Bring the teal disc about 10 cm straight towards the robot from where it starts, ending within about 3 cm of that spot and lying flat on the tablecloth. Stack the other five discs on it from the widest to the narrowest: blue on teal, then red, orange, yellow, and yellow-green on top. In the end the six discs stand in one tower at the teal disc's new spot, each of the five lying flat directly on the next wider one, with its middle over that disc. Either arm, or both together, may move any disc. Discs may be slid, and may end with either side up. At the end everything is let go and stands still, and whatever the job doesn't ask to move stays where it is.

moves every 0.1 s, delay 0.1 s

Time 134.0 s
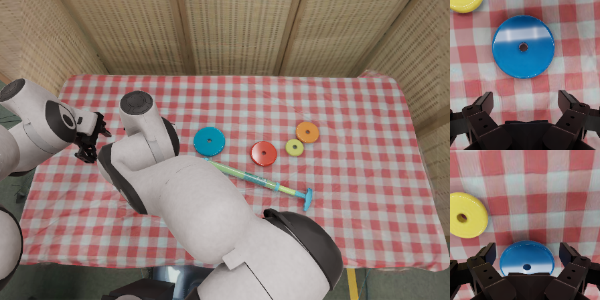C569 R431700324481598501491500400072e507586239 L395698328520598498491499400071e415562245

R499522500500500501475 L501526502500500500476
R499521499500500501484 L501523502501499500486
R498517500500500501493 L501518501
R495509501 L503508500
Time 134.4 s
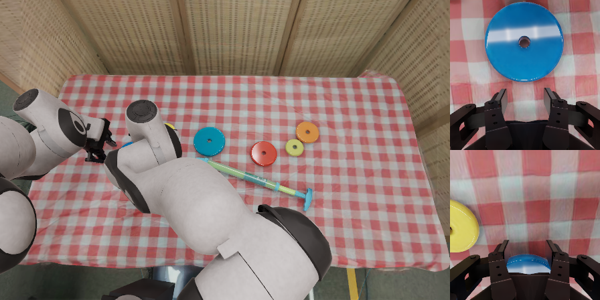C569 R431708324481598501491500400047e506590240 L395707328520598498491500400047e414565250

R495505501 L503505500
R494501501 L505502500
R493501500 L506501499
R491500500 L507500499
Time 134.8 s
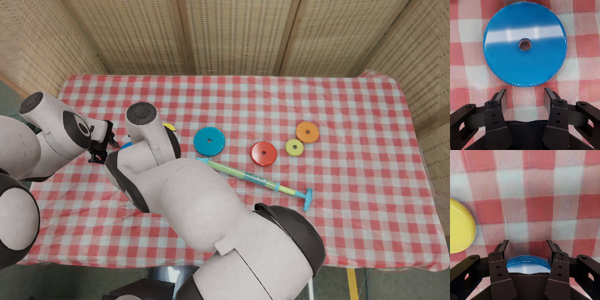C569 R430710324480598501491500400047e505592241 L397709328520598498491500400047e414566251

R491500501 L508499499
R494500501 L507499498
R494500501 L507499498
R494498500 L507496499
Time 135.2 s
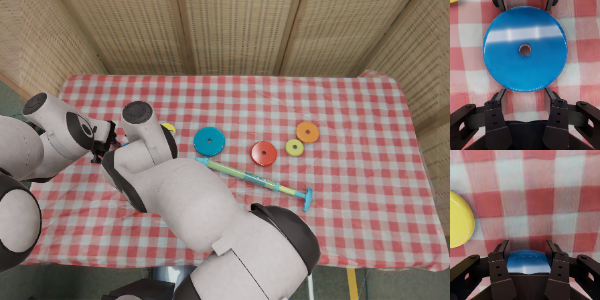C569 R428710325481598501491499400047e504594241 L398710328520598499492500400047e415566251

R495495500 L507494499
R495489499 L507488498
R494483498 L506484497
R494479498 L506480497
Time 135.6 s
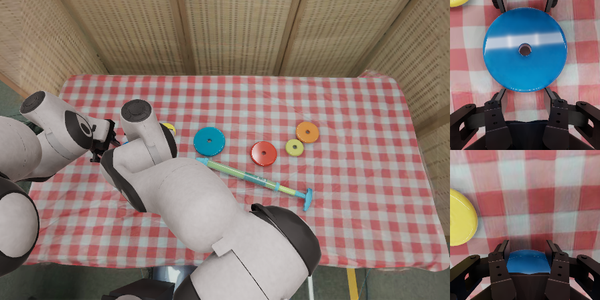C569 R428707325481598501491499400047e504592241 L399706328520598499492501400047e415564249

R494479498 L506480498
R495484498 L507485498
R495488498 L507490497
R495495498 L507496497
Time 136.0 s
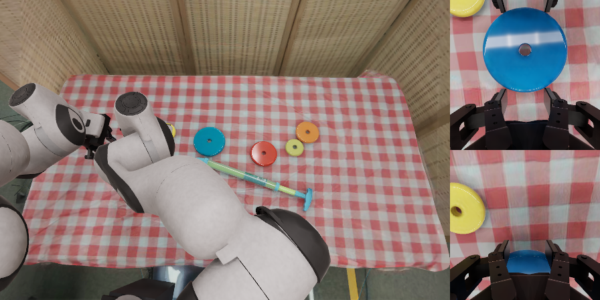C569 R428700325481598501491499400047e505589239 L399699328520598499492501400047e416561245

R494497498 L507498498
R494498499 L506499498
R494498499 L506499498
R494498499 L506499498
R494498499 L506499498
R494498499 L506499498
R494498499 L506499498
R494498499 L506499498
R494498499 L506499498
R494498499 L506499498
R494498499 L506499498
R494498499 L506499498
R497493500 L509494499
R500489500 L512489500
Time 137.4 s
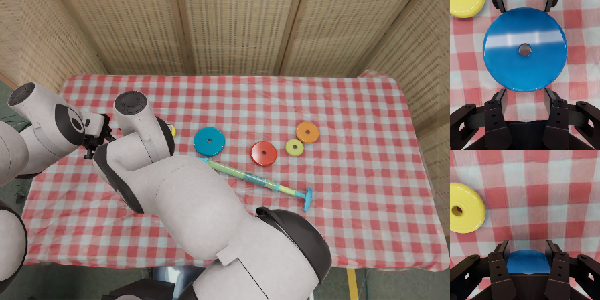C569 R428700325481598501491499400047e506588239 L399699328520598499492501400047e416561244

R516489503 L528490502
R529494505 L541494504
R544499508 L556500507
R548499510 L560500509
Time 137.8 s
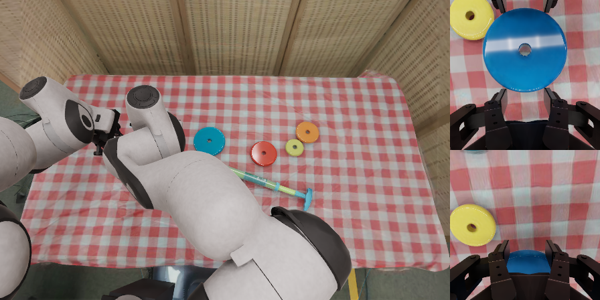C569 R439697327482598501491499400047e510584239 L410696331520598499492501400047e420560243

R550498510 L562500509
R550498510 L562500510
R550498511 L562501510
R550498511 L562501510
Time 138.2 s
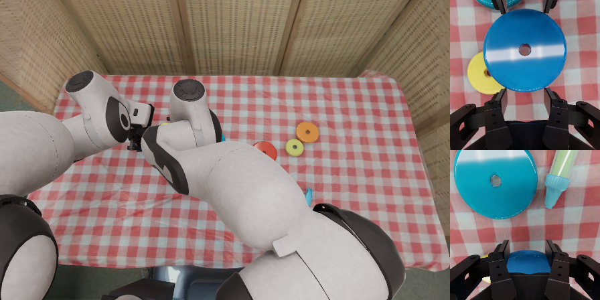C569 R467698333482598501491499400047e522577240 L438696336520598499492501400047e427561245

R549498511 L561501510
R548499511 L560501510
R539510509 L551512508
R532521508 L544523507
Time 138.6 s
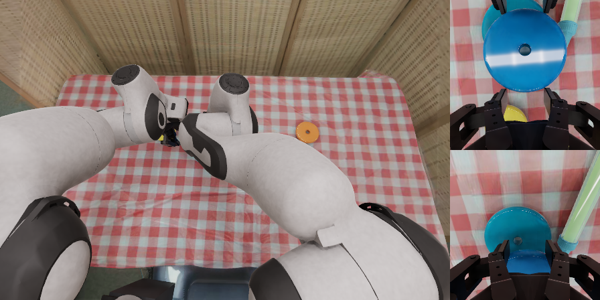C569 R490699337482598500491499400047e530575241 L461697340520598499491501400047e434565249

R514523505 L526525504
R503516503 L515518502
R495503501 L505504500
R495499501 L503499500
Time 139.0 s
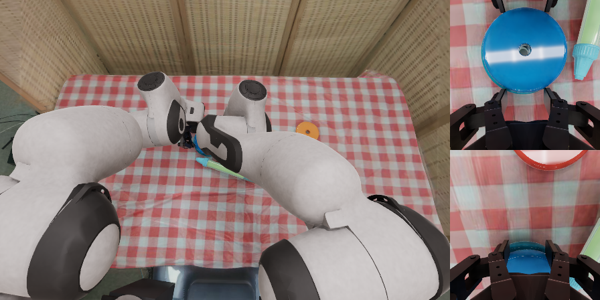C569 R496706338481598501491499400047e533578244 L467705341519598498492500400047e438569254

R499498500 L500498500
R503499499 L497499500
R505498499 L494498500
R507497499 L493497500
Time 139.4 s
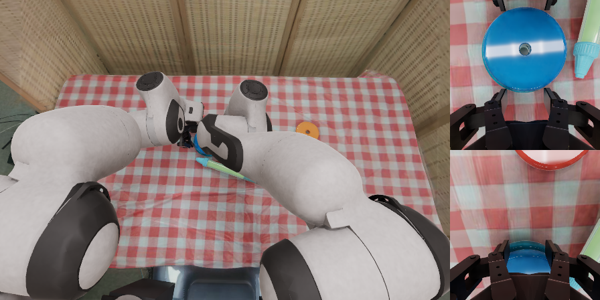C569 R497706338481598501491499400047e533578244 L466705342520598499492500400047e437569254

R503498499 L496497499
L500498498
R499500499 L501499498
hold
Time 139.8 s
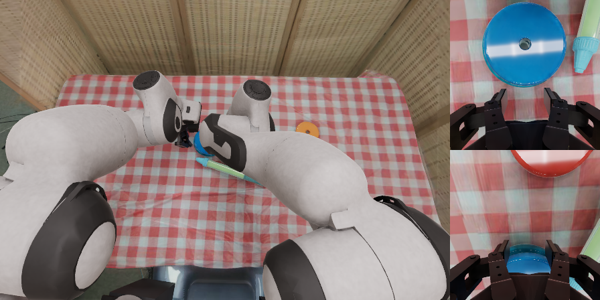C569 R498706338481598501491499400047e534577244 L465705342520598498491500400047e436569254

hold
hold
hold
hold
hold
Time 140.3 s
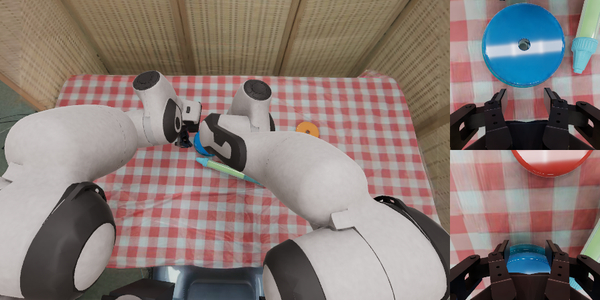C569 R498706338480598501491499400047e534577244 L465704342520598498491500400047e436569253

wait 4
R503499498 L503494500500501500500
R507499497500502500500 L506487500500502500500
R524495492500506500538 L522479498499506500538
R539493487500509500538 L536477497499509500538
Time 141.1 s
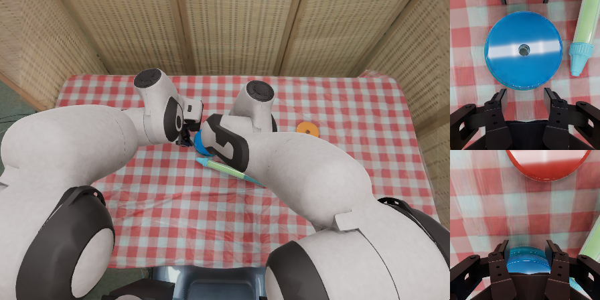C569 R501705337480598502489499401048e535575243 L467701341520598498489500401049e437568252

R555491480500512500535 L557487496500513500534
R559490477501514500526 L565498495500515501525
R560491476501515499518 L568504495499515501516
R559491476500515499509 L566502498499515500506
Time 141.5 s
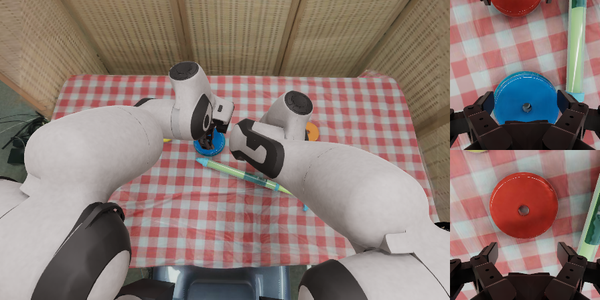C569 R527701328481598507467500406084e543566235 L496696338519598493466500406085e445569251

R549491481500513500500 L554499500499512500500
R541492485500510500500 L545500500500510500500
R522495491500506500500 L525502501500506500500
R510498496 L512502500500503500500
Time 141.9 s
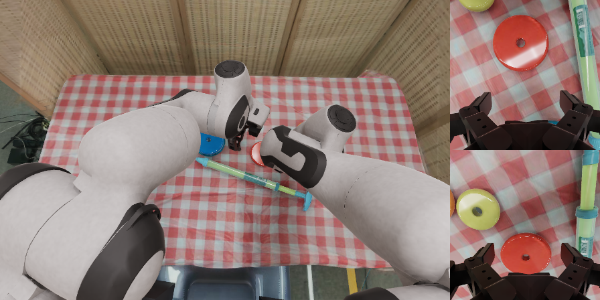C569 R544698321483598509453500412085e548561229 L514696337518598491453500412085e451574254

L500501502
hold
hold
hold
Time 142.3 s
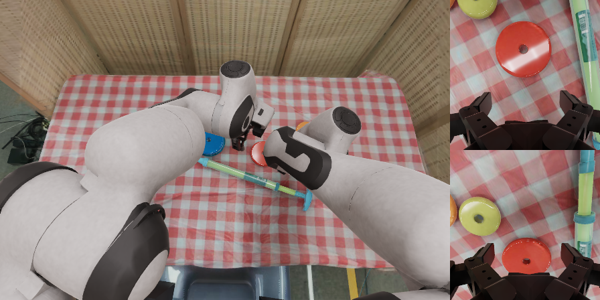C569 R545697321483598509452500412085e548560228 L516696337518598491452500412085e452575254

hold
hold
hold
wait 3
R500506499500501500462 L500506500500500500462
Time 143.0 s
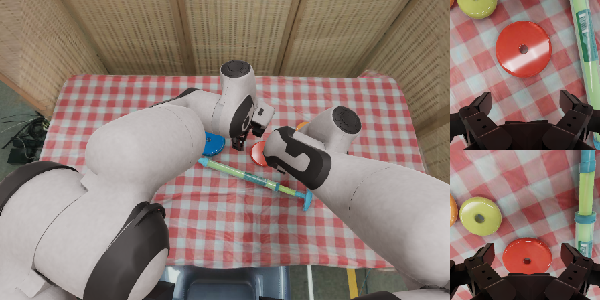C569 R545697321483598509452500412085e548561228 L516696337517598490451500413085e452576255

R500512499500501500462 L501512500500500500462
R501521499500500500466 L502521500500500500466
R502525500501500500475 L503526501500500500476
R501522501501500500484 L503523501500500500486
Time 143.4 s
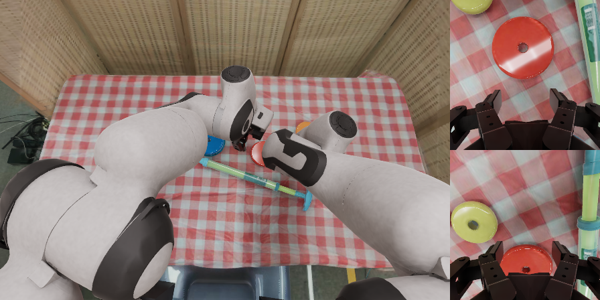C569 R546704320483598509451499413058e548563231 L516702337517598490451500413056e453578257

R500517502501500500493 L503518501
R496509502 L503508500
R496505503 L504504499
R496502503 L505502498
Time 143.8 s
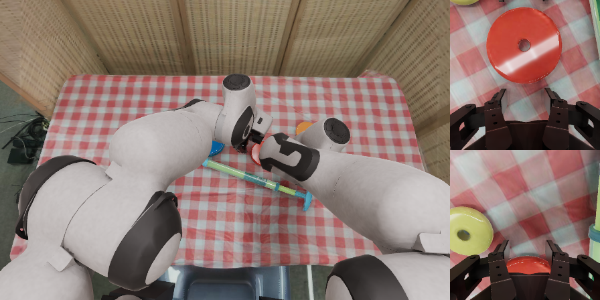C569 R545710321483598509452500413047e548566236 L518709337517598490451499413047e455582259

R495500504 L506501497
R493500504 L506501497
R492500504 L507500496
R495500503 L506500497
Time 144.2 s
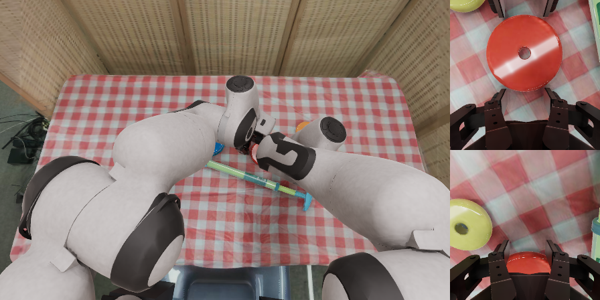C569 R543710322483598510451500413047e548567236 L520709336517598490451499413047e456583259

R496500503 L505500497
R496498502 L505498497
R496495502 L505495497
R495489502 L505489497
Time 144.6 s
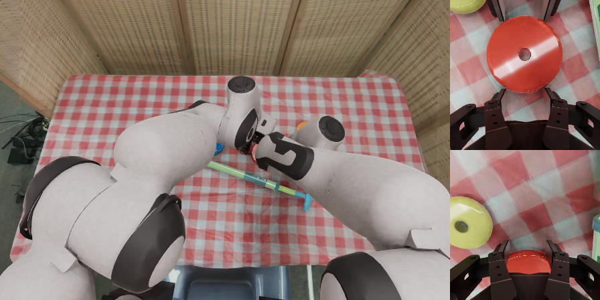C569 R543710322483598510451500413047e547567236 L520709336517598490451500413047e456582259

R495483502 L504483497
R495479501 L504480496
R495479500 L504480495
R495484500 L505485495
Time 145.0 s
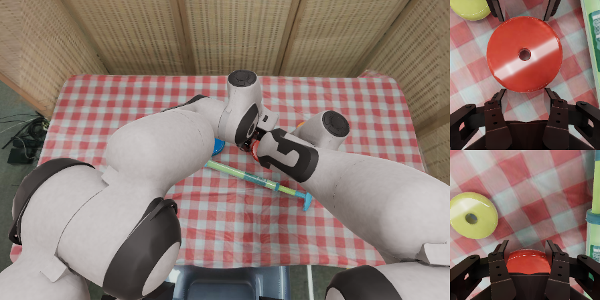C569 R543704323483598510451500413047e547564233 L520702336517598490451500413047e455580257

R495488500 L505489495
R495495500 L505496496
R495497500 L505498496
R495498501 L505499496
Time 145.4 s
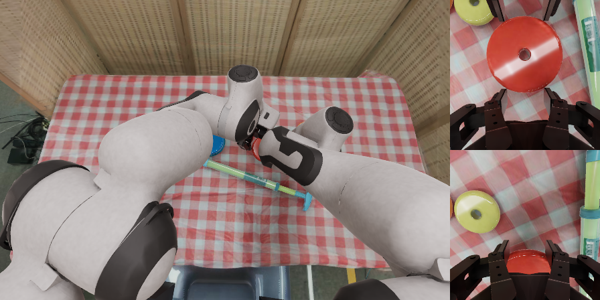C569 R543700323483598510451500413047e547562230 L520699336517598490451500413047e454578256

R495498501 L505499496
R495498501 L505499496
R495498501 L505499496
R495498501 L505499496
R495498501 L505499496
R495498501 L505499496
R495498501 L505499496
R495498501 L505499496
R495498501 L505499496
R495498501 L505499496
R492493502 L501494497
R489489503 L498489497
R471489507500498500500 L480489500500498500500
R457493510500497500500 L465494503500497499500
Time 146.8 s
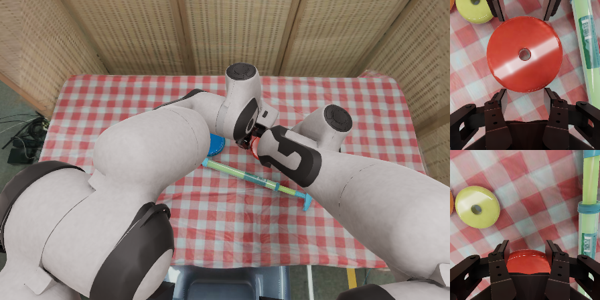C569 R540698323483598510452500412047e546562230 L517697337517598490452500412047e452576255

R439498514500496500500 L447499506500496499500
R434499517500495500500 L441500508500495499500
R432500518500495500500 L440498509500495499500
R433499517499495500500 L441498509500495498500
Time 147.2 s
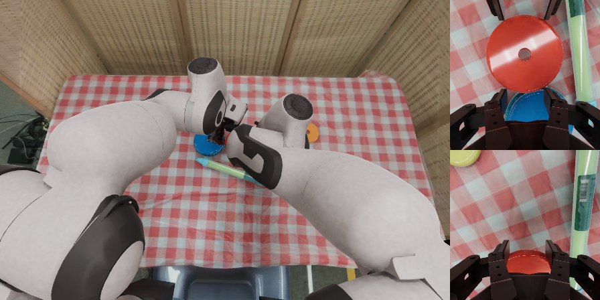C569 R513697330482598508459500409047e538566233 L489696341517598491459499409047e443571254

R443505515500496501500 L451504507500496498500
R452510513500497501500 L460509506500496499500
R473515508 L482514503
R485514505500499500500 L495515501
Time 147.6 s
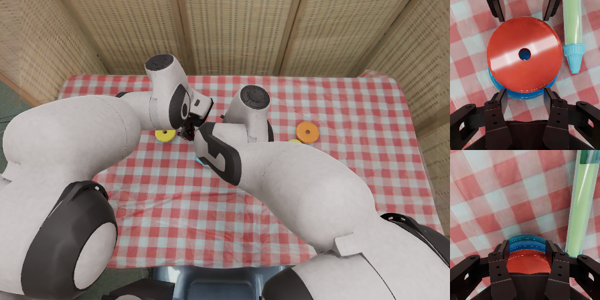C569 R495700334481598507463500407047e532571238 L471699345518598492463499407047e437570255

R495506502 L503508499
R498500502 L503501500
R501498500 L500498500
R504498498 L497499501
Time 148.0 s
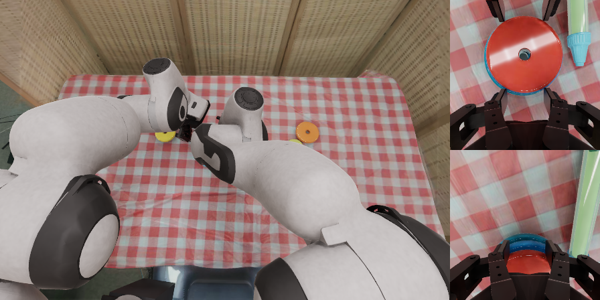C569 R494703335482598506464499407047e531573240 L469702345518598492463499407047e436572256

R506497497 L494498502
R506497497 L493497502
R503498498 L497498501
hold
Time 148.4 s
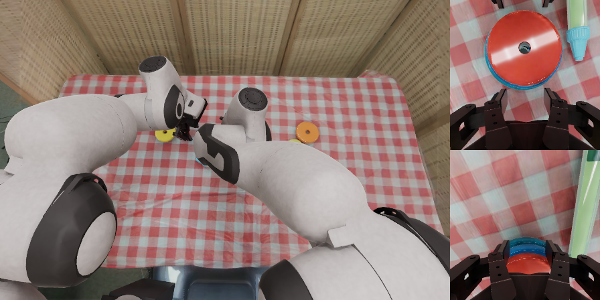C569 R496703334481598507464499407047e531572239 L467701346519598492464499407047e435572257

hold
hold
hold
hold
